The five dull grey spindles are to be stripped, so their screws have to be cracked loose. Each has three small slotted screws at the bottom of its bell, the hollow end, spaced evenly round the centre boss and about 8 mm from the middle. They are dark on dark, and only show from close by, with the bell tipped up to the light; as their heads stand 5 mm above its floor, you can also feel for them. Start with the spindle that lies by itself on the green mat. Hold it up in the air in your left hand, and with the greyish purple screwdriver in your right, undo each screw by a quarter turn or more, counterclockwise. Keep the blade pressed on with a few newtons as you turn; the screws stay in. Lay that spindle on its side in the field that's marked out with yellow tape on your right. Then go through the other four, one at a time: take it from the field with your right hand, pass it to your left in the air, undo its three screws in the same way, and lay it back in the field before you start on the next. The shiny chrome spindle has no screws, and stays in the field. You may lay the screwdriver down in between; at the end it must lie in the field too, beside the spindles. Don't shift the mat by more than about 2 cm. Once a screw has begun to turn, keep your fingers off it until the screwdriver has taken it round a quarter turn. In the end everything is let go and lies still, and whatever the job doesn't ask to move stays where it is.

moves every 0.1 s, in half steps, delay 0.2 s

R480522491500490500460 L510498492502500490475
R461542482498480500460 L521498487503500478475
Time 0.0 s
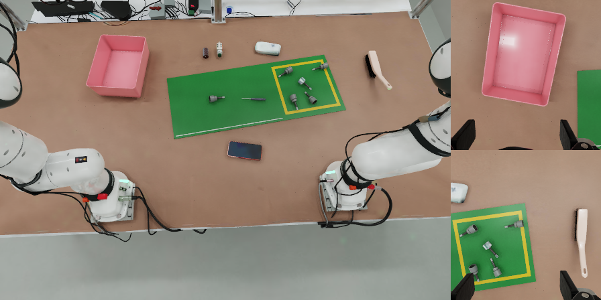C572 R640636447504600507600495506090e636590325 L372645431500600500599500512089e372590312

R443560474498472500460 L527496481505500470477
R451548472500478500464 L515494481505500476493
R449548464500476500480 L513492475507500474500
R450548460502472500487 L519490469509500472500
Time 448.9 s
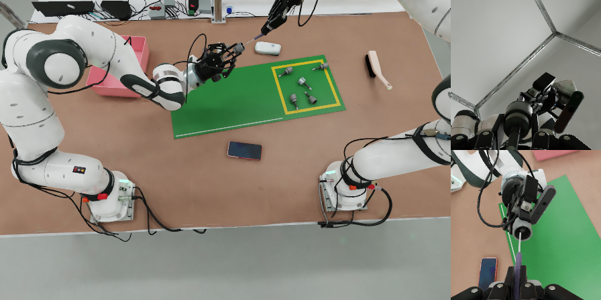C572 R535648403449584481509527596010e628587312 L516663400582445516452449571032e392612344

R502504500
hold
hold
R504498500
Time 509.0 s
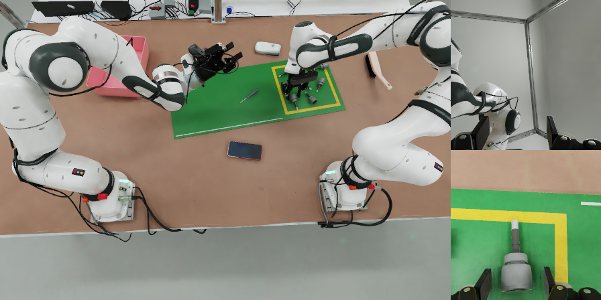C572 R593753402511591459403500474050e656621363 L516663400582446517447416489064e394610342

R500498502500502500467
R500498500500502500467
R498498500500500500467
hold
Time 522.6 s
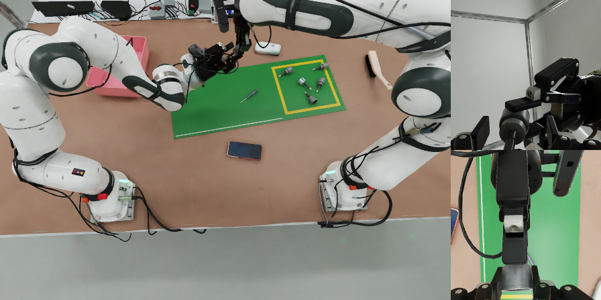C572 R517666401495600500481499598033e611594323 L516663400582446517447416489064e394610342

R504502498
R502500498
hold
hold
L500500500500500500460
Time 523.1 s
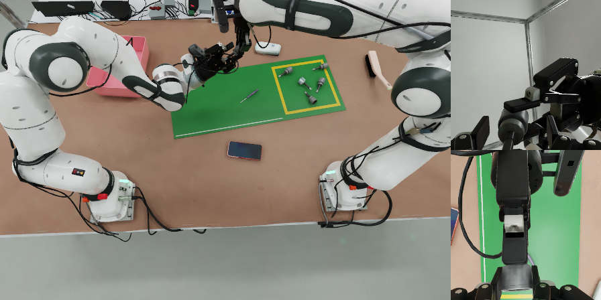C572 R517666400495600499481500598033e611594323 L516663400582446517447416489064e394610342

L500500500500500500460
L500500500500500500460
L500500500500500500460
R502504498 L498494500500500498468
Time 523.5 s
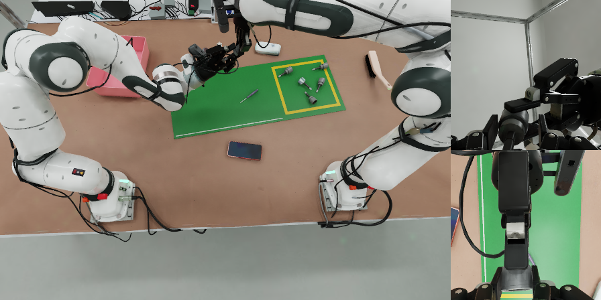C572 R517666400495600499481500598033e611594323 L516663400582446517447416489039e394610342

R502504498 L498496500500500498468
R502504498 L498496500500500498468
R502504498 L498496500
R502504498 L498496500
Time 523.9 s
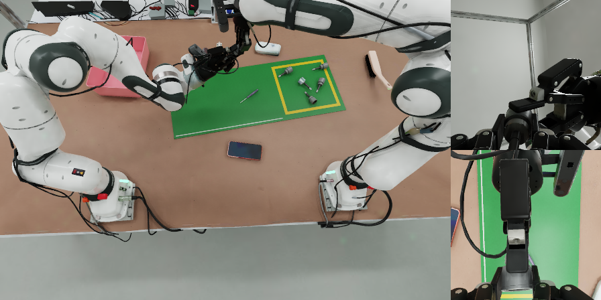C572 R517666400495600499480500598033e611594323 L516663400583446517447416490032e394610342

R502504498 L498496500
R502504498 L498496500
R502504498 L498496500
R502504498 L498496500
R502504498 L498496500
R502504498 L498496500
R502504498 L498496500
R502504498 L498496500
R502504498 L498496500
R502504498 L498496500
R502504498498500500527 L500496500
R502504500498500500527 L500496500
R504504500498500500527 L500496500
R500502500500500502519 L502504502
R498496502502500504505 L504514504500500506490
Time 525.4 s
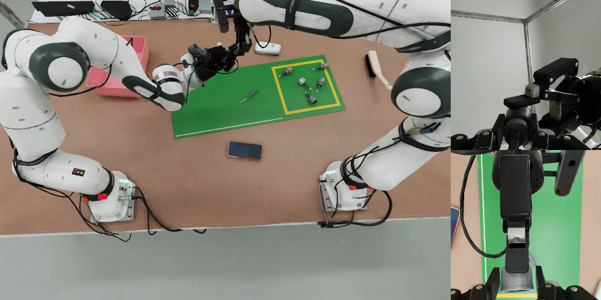C572 R517666400496600499480501598049e611594323 L515661399581444516445417489032e394610342

R496490502 L504516504500500506490
R496490502 L506516504500500506490
R498490500 L506512502
R500492498 L504508500
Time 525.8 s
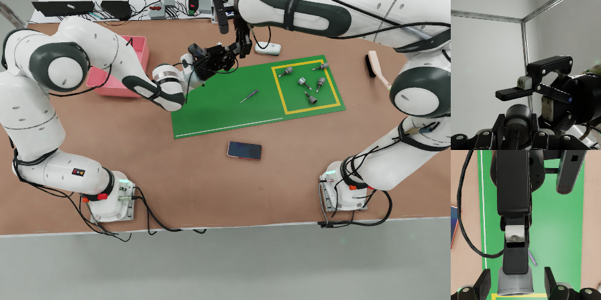C572 R517668400496600498481501598060e610594323 L515661400581444516445417489032e394610342

R502492496 L504504500
R502496496
R502500496
R514494499496498508500
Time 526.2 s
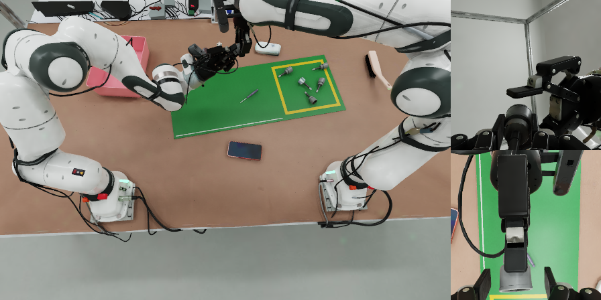C572 R517666401495600500481499598060e611594323 L515663400582446517447416489032e394610342

R524486501495498514500
R536482506495498522500
R544480506495498528500
R538488502493500536500
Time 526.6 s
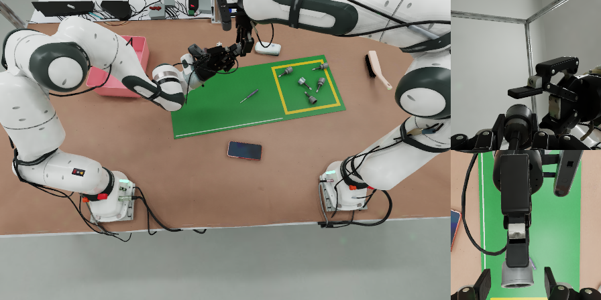C572 R518665401489599497481500598060e614592321 L515663400582446517447416489032e394610342

R528496497492500540500
R518506493492498544500
R512514493492498546500
R508518490492498546500
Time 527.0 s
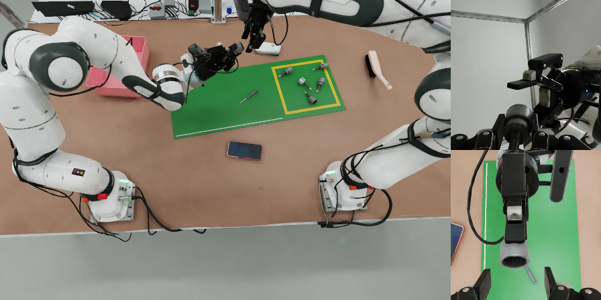C572 R522663402471596494481501598060e621589317 L515662400582446516447416489032e394610342

R508518492492498546500
R506516492492498546500
R504512494492498546500
R502510494492498546500
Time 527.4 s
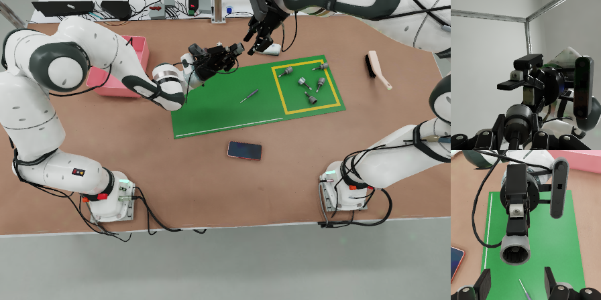C572 R523666402448585489481501598060e626588313 L516662400582446516447416489032e394610342

R500508494492498546500
R498506494494498548500
R496506494494498548500
R492506492492498548500
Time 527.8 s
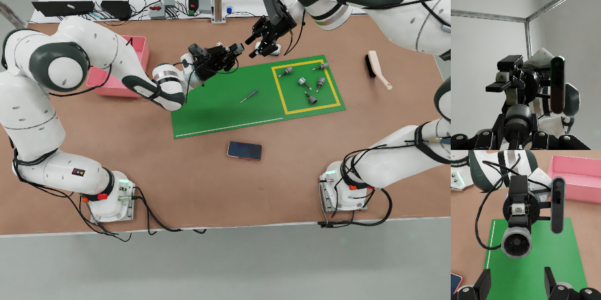C572 R524668402428568485481501598060e628587312 L516662400582446516447416489032e394610342

R488508492492496548500
R486504495495494534500
R480506499495494524500
R472504501495494520500
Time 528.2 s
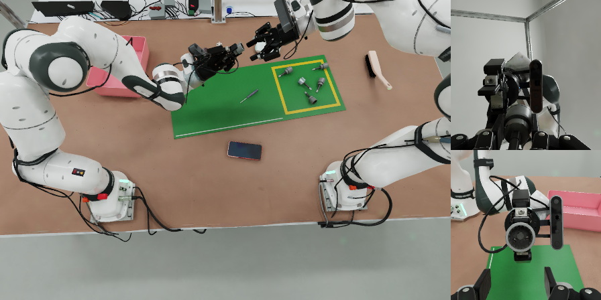C572 R525670401414548485483500598060e629587313 L516662400582446516447416489032e394610342

R466502501497494520500
R468506501497494522500
R470508501497494522500
R474506501497494518500
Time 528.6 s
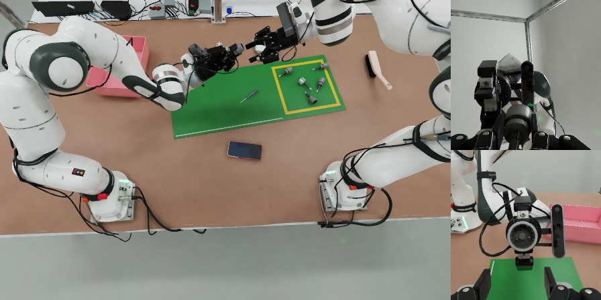C572 R523671400409538484483500598060e628588316 L516663400582446516447416489032e394610342

R480504503498494512500
R484498505500494506500
R486494505500496506500
R486490505500496504500
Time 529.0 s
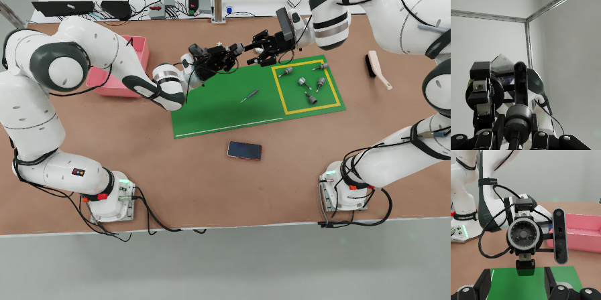C572 R521673399407532483482501598060e626589318 L516663400582446516447416489032e394610342

R486490505500496504500
R486492505
R488496507
R490500510
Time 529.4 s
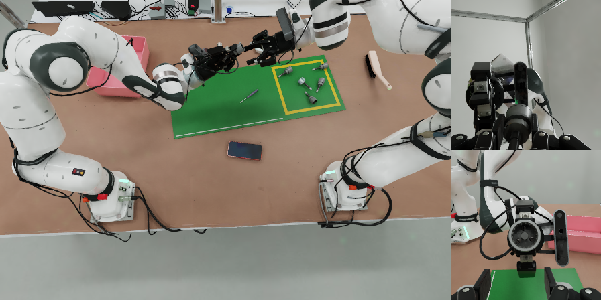C572 R521672399407531482481501598060e626589319 L516663400582446516447416489032e394610342

R492504508
R496504504
hold
hold
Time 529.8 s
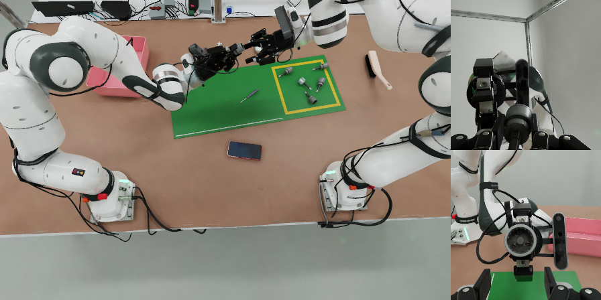C572 R520672400407530481480501598060e625589320 L516663400582446516447416489032e394610342

R500496496
R500496496
R530494503500500500474
R560492509500500500474
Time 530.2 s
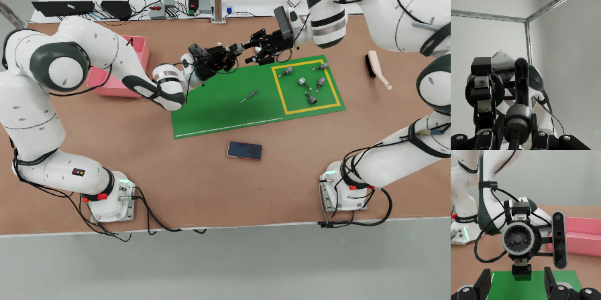C572 R519672400407530481480501598060e625589321 L516663400582446516447416489032e394610342

R586490514502500500476
R576494505502498498493
R576518501502492496500
R572542495502488494500
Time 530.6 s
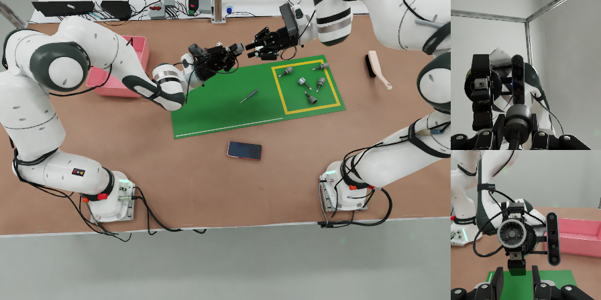C572 R525671404406529482482500598034e626589321 L516663400582446516447416489032e394610342

R572560497502486492500
R560584505500482490500
R548600508500480490500
R535608513500478490500
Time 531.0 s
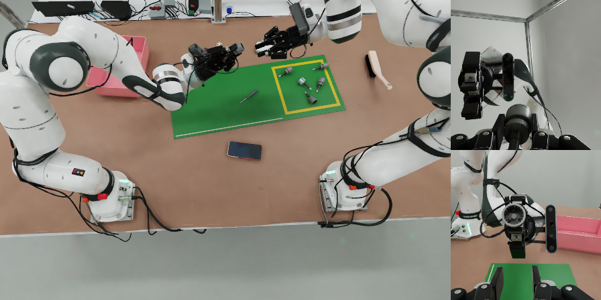C572 R535674406407529479478499598035e627590324 L516663400582446516447416489032e394610342

R521584513500482492500
R521582517500482492500
R523584517500480490500
R529590519500478490500
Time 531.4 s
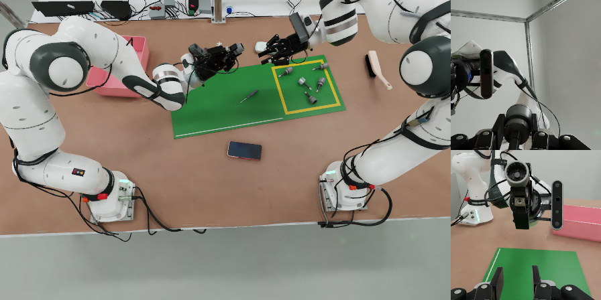C572 R539687408409531473472499596035e623594332 L516663400582446516447416489032e394610342

R525570515500482492500
R527576515500482492500
R529582515500480492500
R533590515500478492500
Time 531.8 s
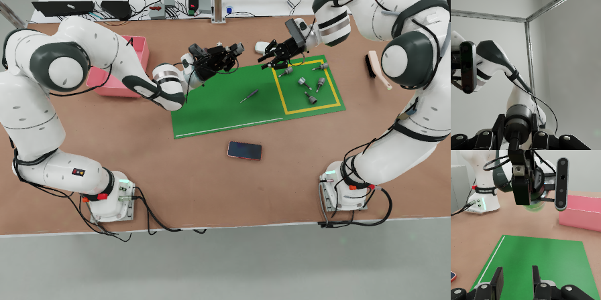C572 R541698410412533467465499594035e620600341 L516663400582446516447416489032e394610342

R527570513500482494500
R527574515500482494500
R529580515500480492500
R533588517500478492500
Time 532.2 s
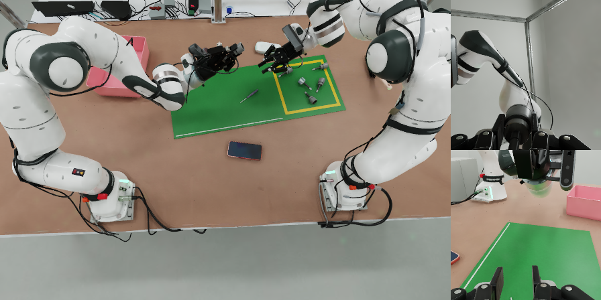C572 R543709413415536462459498591035e617607349 L516663400582446516447416489032e394610342

R527568513500482494500
R527574515498482494500
R529580515500480494500
R531582515500478494500
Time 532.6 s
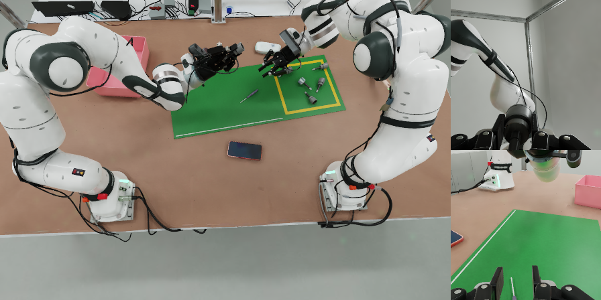C572 R546720415418538457453498588035e615614357 L516662400582445516447416489032e394610342

R527568513500482494500
R526562511498484494500
R524552509498484496500
R524544507498484496500
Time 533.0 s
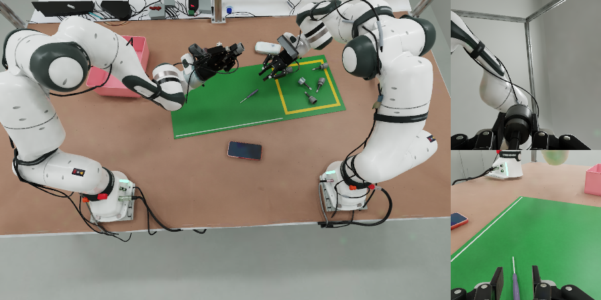C572 R548731418422540452447499584035e613623363 L516662400582445516447416489032e394610342

R522538507498486496500
R522534507498488496500
R522528505498490498500
R520524503498490498500
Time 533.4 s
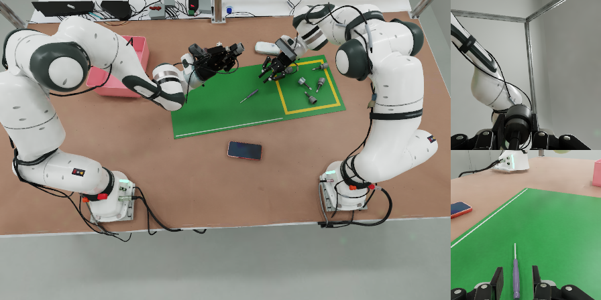C572 R549738419426541448442499582035e612630367 L516662400582445516447416489032e394610342

R520522501498492498500
R520520501498492498500
R520520501498492498500
R520514499498492498500e525514515
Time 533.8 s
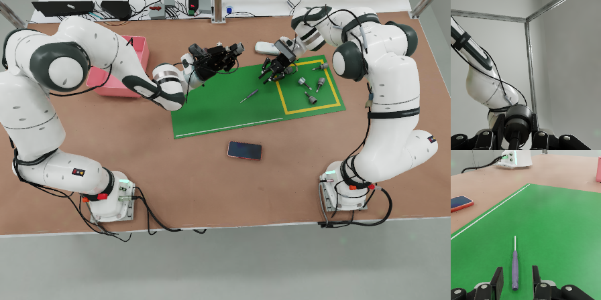C572 R550741420427542446441499581035e612633368 L516662400582445516447416489032e394610342

R518510499498492498500e525510513
R516504499498494498500
R516504501
R516504499
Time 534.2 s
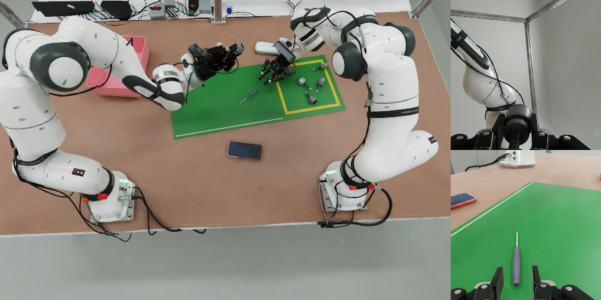C572 R550743420428541445439499579035e613635370 L516662400582445516447416489032e394610342

R516506499
R512504501
R508502502
R502502502
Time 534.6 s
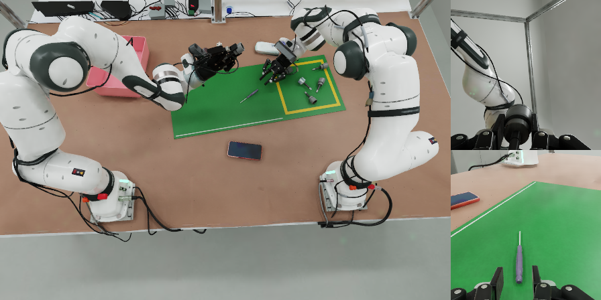C572 R552743420429542443437499578035e614635370 L516662400582445516447416489032e394610342

hold
hold
hold
hold
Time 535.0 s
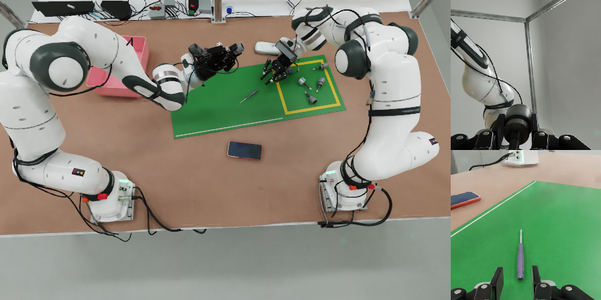C572 R553743420429542443438500578035e615635371 L516662400582445516447416489032e394610342

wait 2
R481510483
R459518466
R444526454500498500500
R440526445
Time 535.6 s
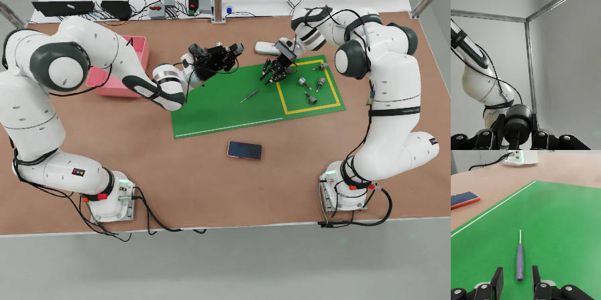C572 R552743420429542443438500578035e615635371 L516662400582445516447416489032e394610342

R448522450500498500500
R460518460
R471516471
R481512481500506504500
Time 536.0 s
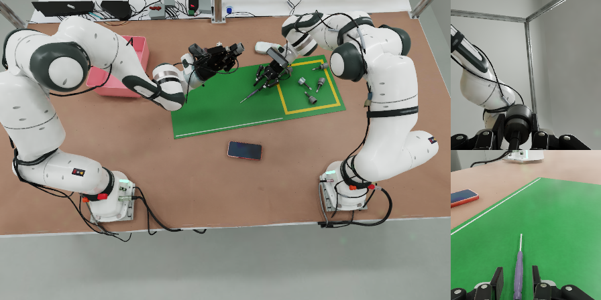C572 R544748413432543441435501576035e611636370 L516662400582445516447416489032e394610342

R487512485500506504500e504496500
R488512490500506506500e508498502
R490510490500506506500
R494512490500506506500
